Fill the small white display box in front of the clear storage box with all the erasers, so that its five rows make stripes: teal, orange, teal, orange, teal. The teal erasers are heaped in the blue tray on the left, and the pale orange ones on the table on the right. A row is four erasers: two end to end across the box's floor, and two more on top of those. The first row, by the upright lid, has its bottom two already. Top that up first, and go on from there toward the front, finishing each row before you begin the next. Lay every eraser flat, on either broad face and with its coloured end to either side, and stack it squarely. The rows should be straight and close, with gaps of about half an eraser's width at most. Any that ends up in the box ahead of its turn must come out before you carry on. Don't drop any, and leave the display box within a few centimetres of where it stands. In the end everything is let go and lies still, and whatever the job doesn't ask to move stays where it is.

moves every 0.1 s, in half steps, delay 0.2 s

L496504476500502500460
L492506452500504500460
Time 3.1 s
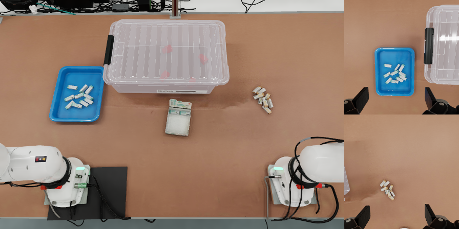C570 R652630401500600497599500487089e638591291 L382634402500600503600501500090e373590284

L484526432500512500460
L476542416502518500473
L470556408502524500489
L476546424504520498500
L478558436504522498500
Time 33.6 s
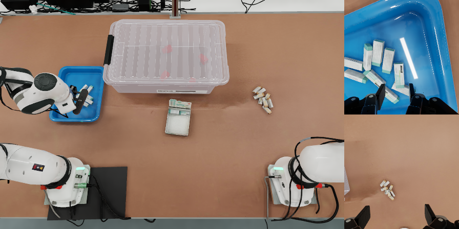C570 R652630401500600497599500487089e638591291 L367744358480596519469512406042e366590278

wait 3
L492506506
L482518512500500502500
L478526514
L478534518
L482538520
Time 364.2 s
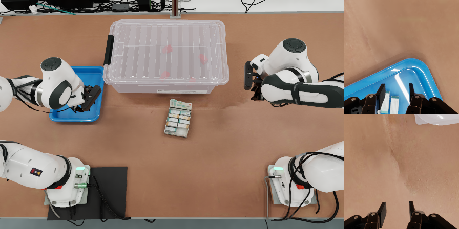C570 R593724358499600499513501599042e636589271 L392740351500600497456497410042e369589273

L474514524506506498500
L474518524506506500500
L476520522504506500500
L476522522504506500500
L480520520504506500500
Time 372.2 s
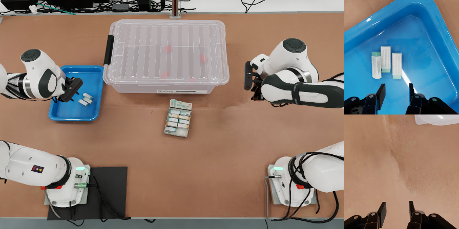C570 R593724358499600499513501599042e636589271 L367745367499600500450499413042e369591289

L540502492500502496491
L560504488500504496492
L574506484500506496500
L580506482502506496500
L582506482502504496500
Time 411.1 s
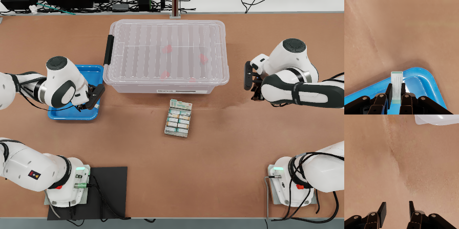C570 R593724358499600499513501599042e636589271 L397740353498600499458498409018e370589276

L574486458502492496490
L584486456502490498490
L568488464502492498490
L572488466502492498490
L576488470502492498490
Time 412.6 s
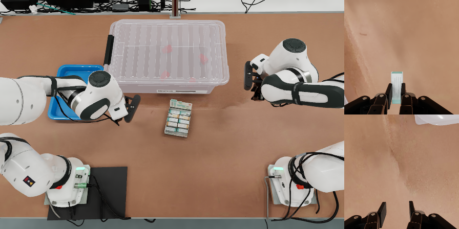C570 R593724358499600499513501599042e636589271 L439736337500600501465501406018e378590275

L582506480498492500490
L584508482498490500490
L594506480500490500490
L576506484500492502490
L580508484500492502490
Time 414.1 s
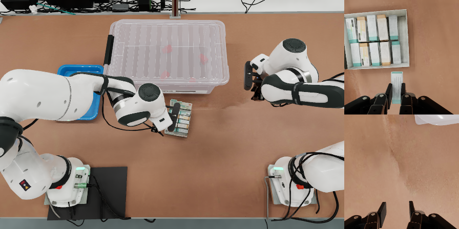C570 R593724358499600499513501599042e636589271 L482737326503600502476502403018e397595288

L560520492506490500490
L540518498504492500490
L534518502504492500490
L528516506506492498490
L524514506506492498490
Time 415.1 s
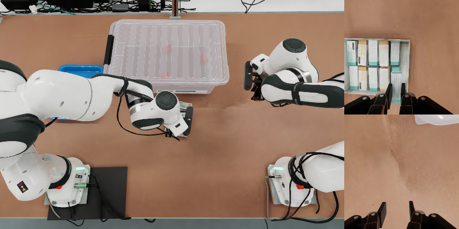C570 R593724358499600499513501599042e636589271 L495741323503600504485504401018e406600292

L516522508506496496490
L514518510506496496490
L512512510506498496490
L512508510504498496490
L512506510504498496490
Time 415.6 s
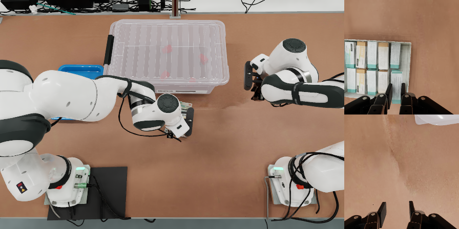C570 R593724358499600499513501599042e636589271 L496744322503600505487505401018e408601293

L512506510504498496490
L508506508
L506506502
L504504500
hold
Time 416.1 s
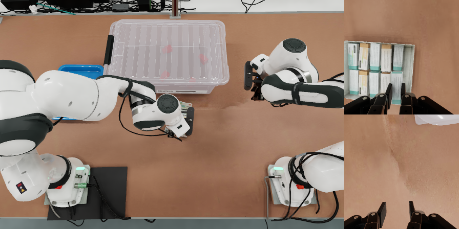C570 R593724358499600499513501599042e636589271 L497745324505600506488507401018e409602293

hold
hold
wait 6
L496504502502502500490
L496510504502504500490
L496514504500506500490
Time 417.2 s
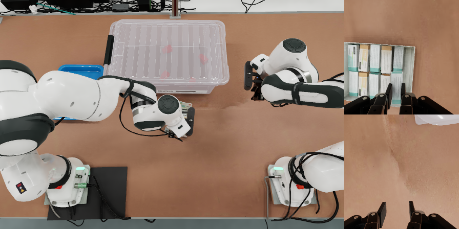C570 R593724358499600499513501599042e636589271 L498745324505600507488507401018e410602293

L494520502500506500490
L492522500500506502490
L488520502500508504490
L486516502498508504490
L486510502498506504490
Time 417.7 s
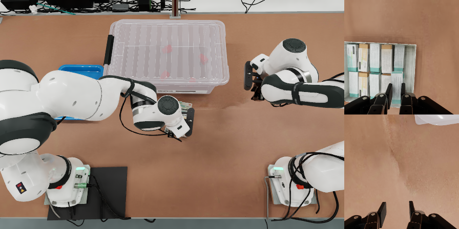C570 R593724358499600499513501599042e636589271 L497747325504600508486508401018e410603294

L486506502498506504490
L484506502500506506490
L484504502500506506490
L482504502498506506490
L484504500498506506490
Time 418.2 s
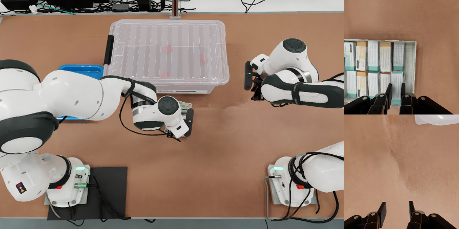C570 R593724358499600499513501599042e636589271 L496748325503600508485508401018e411603294

L486504500498504506490
L486502500498504504490
L488502500498504504490
L488502500498504504490
L490502498
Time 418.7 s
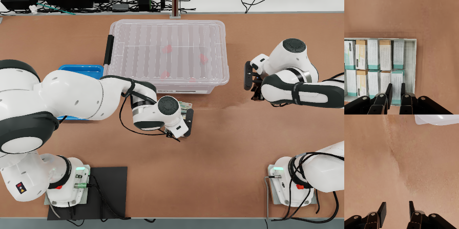C570 R593724358499600499513501599042e636589271 L496749325502600508484508402018e411603294

L492500498
L496500498
hold
hold
hold
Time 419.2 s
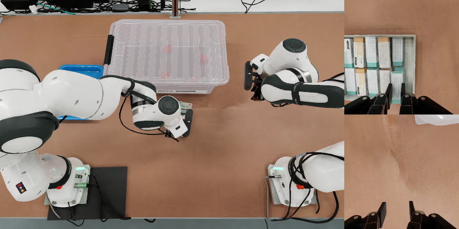C570 R593724358499600499513501599042e636589271 L494749325501600508482508402018e411603294

L500498496
hold
hold
L500500498500500500514
hold
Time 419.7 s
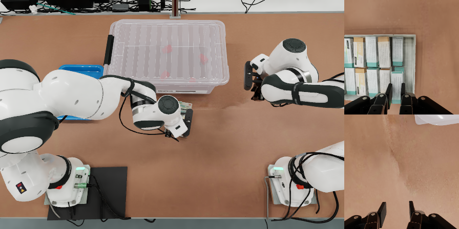C570 R593724358499600499513501599042e636589271 L494749325501600507482507402018e411603294

hold
L500498498500500500495
L500486498500500500490
L500474498500500500491
L492446502496500500500
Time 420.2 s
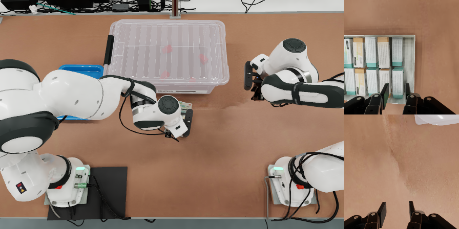C570 R593724358499600499513501599042e636589271 L494749325501600507482507402026e410603294

L484418506494502502500
L456424516494504502500
L430440522494504502500
L408464524494504500500
L416482516
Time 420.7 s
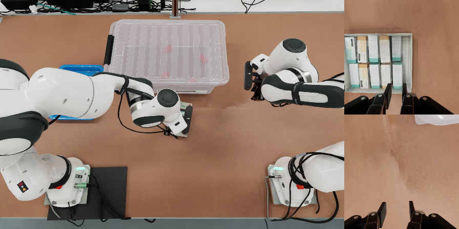C570 R593724358499600499513501599042e636589271 L492741325500600502481502402022e406600293

L412490514498504500500
L414490514
L408490516502506496500
L424488516504504496500
L420486518506504494500
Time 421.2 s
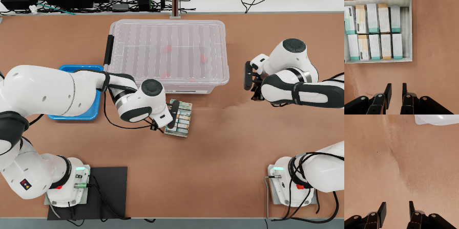C570 R593724358499600499513501599042e636589271 L476740329497600498479497402022e397596290

L418486520506504494500
L410486524506506494500
L422486522506504494500
L418484524506504496520
L418484524506504494520
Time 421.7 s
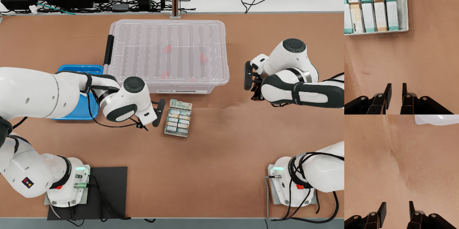C570 R593724358499600499513501599042e636589271 L461740331497600497475497403022e390593285

L410484526506506494518
L424486524506504494505
L422486526506504494500
L420486526506504494500
L414486530506506494500
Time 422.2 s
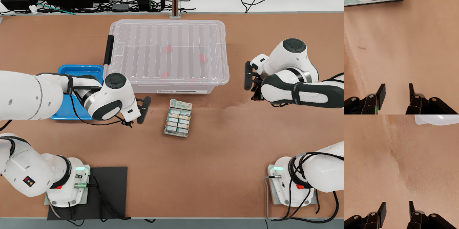C570 R593724358499600499513501599042e636589271 L446740335497600497472497404042e384591281

L426486526506504494500
L424484528506504494500
L422484530508504494500
L416486534508504494500
L428486530508504496500
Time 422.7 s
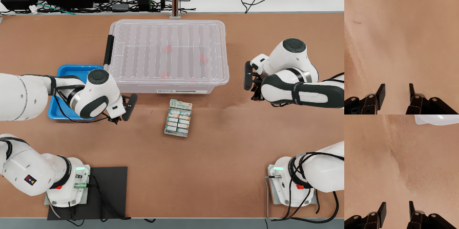C570 R593724358499600499513501599042e636589271 L431740339498600497469496405042e378590277

L424486532508504496500
L422486536508506496500
L412486544508508498500
L426488540508506498500
L424488542508506498500
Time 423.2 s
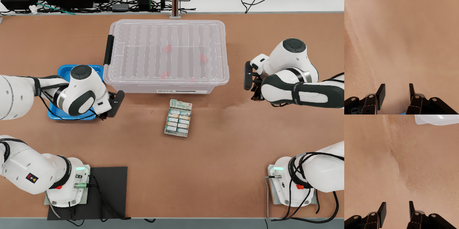C570 R593724358499600499513501599042e636589271 L417740343499600497467496406042e374589275

L424488544508508498500
L416488550508508498500
L430488544508506498500
L430488552508506498500
L432488560508508500500
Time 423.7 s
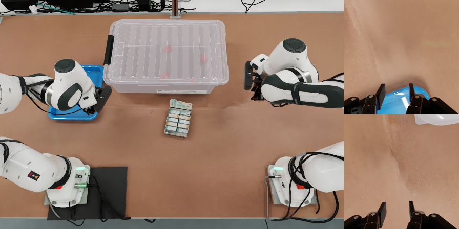C570 R593724358499600499513501599042e636589271 L403740349499600496464496407042e371589275

L432488564508508500500
L438490566508508502500
L444496564506508502500
L444502570504510502500
L440506578504512504500
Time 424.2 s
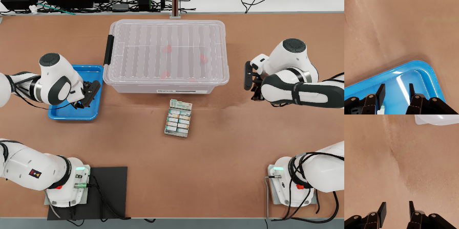C570 R593724358499600499513501599042e636589271 L391738356501600498460499408042e369589276

L438512580502512504500
L438516580502510504500
L446518572502510502500
L452520566502510500500
L466516552502506500500
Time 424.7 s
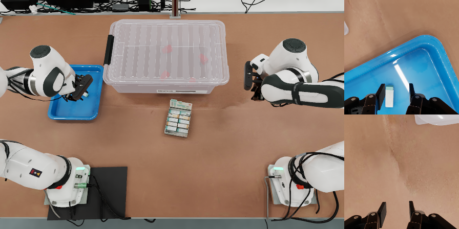C570 R593724358499600499513501599042e636589271 L382738366501600499454500411042e369590281

L470516548502506502500
L474516546502506502500
L476514542504506502500
L476516540504506500500
L478518536504504500500
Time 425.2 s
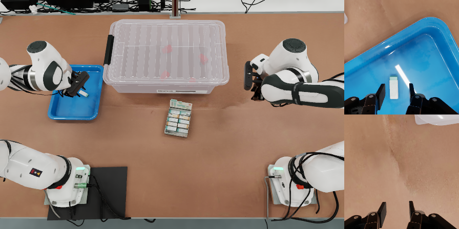C570 R593724358499600499513501599042e636589271 L377740371502600498449500414042e370591288

L478520534504506500500
L480516532
L482518530
L484520528
L484518526
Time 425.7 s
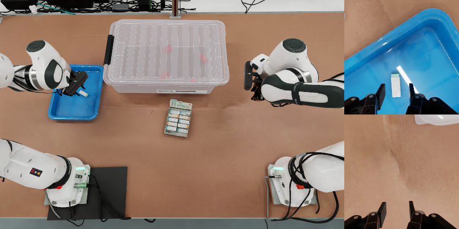C570 R593724358499600499513501599042e636589271 L375743373503600498446500416042e372592292

L486514524
L486510524
L488506524
L488504524
L488504524
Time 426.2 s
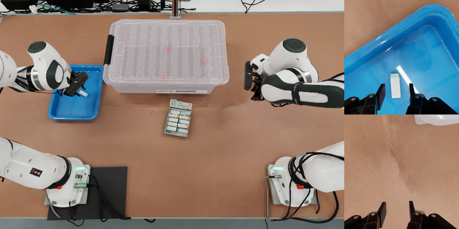C570 R593724358499600499513501599042e636589271 L375745374503600498446500416042e372593294

L490504520
L492504514
L498504508
hold
L504500500
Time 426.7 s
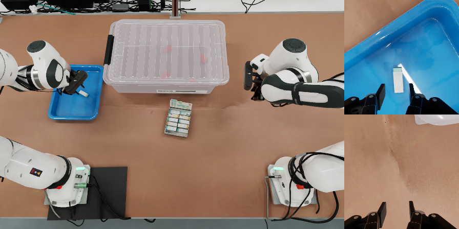C570 R593724358499600499513501599042e636589271 L373745377502600500446501416042e373593296

L504498498
L504498498
L502498498
L502498498
hold
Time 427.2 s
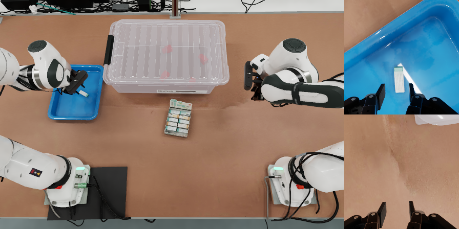C570 R593724358499600499513501599042e636589271 L373745377502600500446501416042e373594297

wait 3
L500512500
L500526502502496502500
L498528502
L498536500500496504500
L500540498500494504500
L502532498
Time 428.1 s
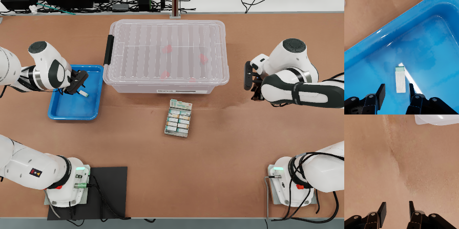C570 R593724358499600499513501599042e636589271 L373747378502600501447502415042e374594298

L502530498
L504526498500496502500
L506520498
L506520498498496502500
L506522498
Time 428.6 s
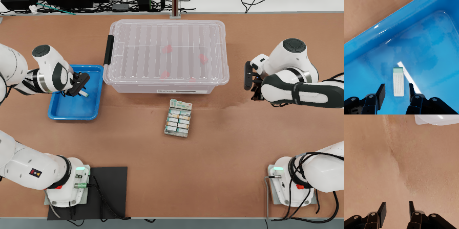C570 R593724358499600499513501599042e636589271 L372751378500600502449502414042e376596302

L506524496
L508524496498496502500
L508520496
L506516498
L508512500
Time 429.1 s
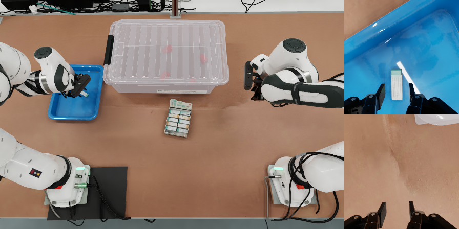C570 R593724358499600499513501599042e636589271 L372754377500600501450501414042e377597304

L508510500
L508508500
L508508500
L506508500
L502506502
L498504502
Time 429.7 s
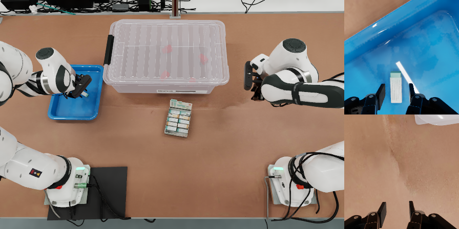C570 R593724358499600499513501599042e636589271 L373755377499600501450500413042e377597305

L496500502
L496498502
L498498502
hold
hold
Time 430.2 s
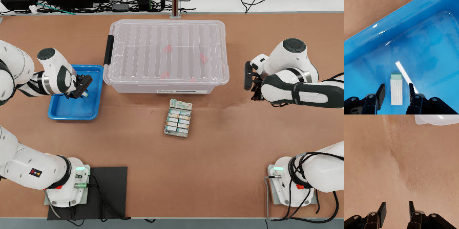C570 R593724358499600499513501599042e636589271 L373756377499600500451500413042e378598306

hold
hold
L500498498498500500460
L500500498498500500460
L500498498498500500461
L500498498498500500478
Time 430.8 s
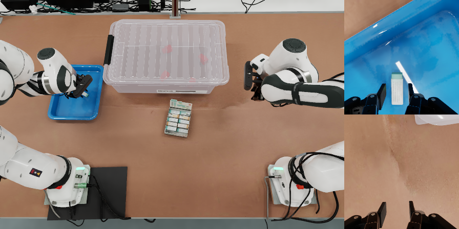C570 R593724358499600499513501599042e636589271 L373756377499600500451500413031e378598306

L500500498498500500482
L500500498498500500482
L500476498500500500482
L498452498
L516416482
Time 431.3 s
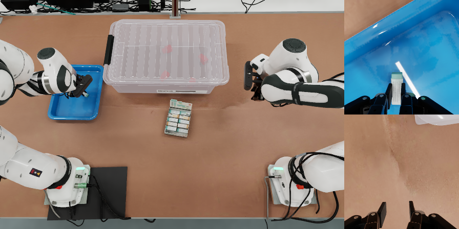C570 R593724358499600499513501599042e636589271 L373756377499600500451500413018e377597305

L536384464500498498490
L560396442
L576420422504496494490
L580454408504496496490
L562478418
